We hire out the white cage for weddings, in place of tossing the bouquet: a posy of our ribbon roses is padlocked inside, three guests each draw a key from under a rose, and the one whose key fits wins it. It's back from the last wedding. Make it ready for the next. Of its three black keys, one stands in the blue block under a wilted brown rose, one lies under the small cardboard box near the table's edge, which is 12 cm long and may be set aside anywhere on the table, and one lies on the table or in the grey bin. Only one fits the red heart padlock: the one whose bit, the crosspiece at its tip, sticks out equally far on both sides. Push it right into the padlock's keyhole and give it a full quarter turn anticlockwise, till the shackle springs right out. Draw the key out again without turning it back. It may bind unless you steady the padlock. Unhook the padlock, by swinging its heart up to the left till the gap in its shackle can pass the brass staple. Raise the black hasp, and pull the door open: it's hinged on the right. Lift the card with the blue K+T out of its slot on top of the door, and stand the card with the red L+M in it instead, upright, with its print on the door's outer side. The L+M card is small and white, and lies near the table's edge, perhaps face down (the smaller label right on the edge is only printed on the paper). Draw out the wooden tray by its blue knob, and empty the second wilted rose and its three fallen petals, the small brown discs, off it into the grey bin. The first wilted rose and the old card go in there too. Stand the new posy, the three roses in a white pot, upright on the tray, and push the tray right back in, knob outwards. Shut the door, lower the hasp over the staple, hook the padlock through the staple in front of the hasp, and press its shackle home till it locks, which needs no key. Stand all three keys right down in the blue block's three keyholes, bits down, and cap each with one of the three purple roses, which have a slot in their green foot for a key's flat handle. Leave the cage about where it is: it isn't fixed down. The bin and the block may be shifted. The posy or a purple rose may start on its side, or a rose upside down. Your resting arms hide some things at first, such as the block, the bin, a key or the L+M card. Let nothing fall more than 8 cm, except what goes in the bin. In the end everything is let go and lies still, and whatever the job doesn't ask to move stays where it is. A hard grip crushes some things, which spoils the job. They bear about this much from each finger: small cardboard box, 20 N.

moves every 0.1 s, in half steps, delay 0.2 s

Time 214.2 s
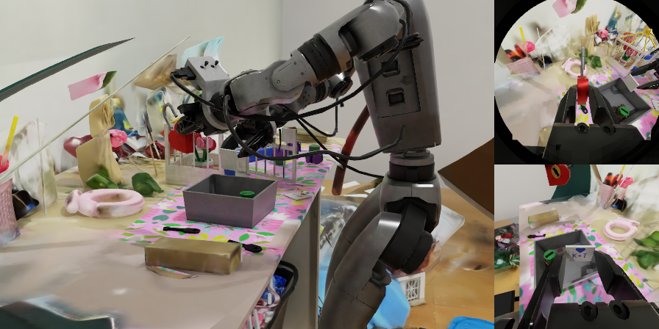C513 R493564535442539429424504564041e549535601 L475545497439542567574500567016e543504474

R500496484501494506519
R503490487499494504513
R505490487499494504500
R505490485499494504500
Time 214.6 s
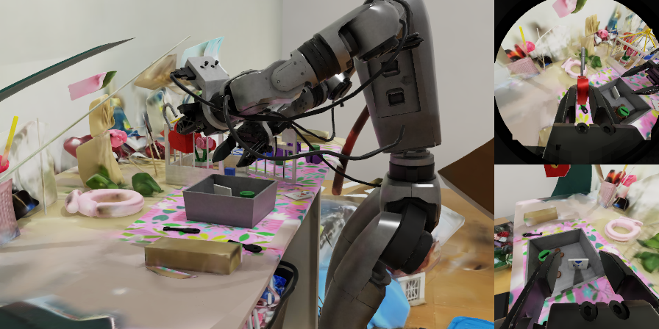C513 R491568533441539429423501564058e548536597 L475545497439542567574500567016e543504474

R503490487499494504500
R503490487498494502500
R505490485498494502500
R505490487498494502500
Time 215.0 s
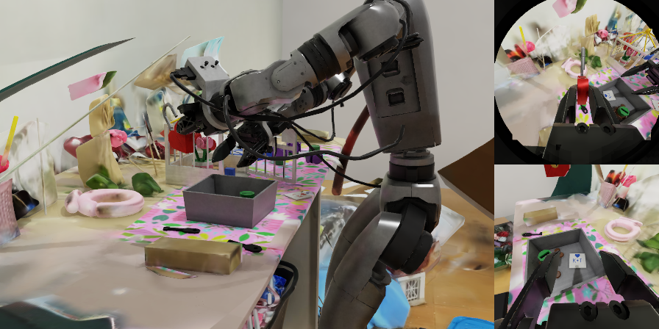C513 R491568533441539429423501564059e548536597 L475545497439542567574500567016e543504474

R503490487498494502500
R503490487499494504500
R503490487
R503488487
R503490487
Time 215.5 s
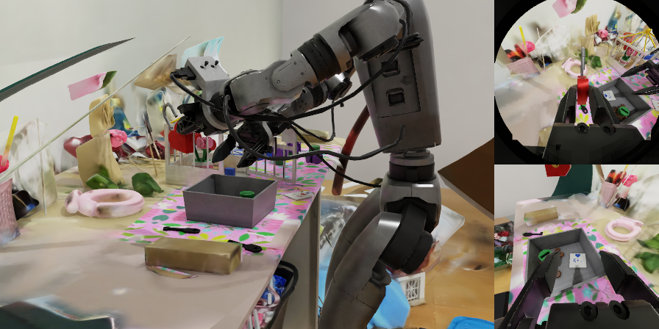C513 R491568533442539428423501563059e548536597 L475545497439542567574500567016e543504474

R505490487
R505490487
R505490487
R505490487
R505490487
R503492487
R502492489
R502492489
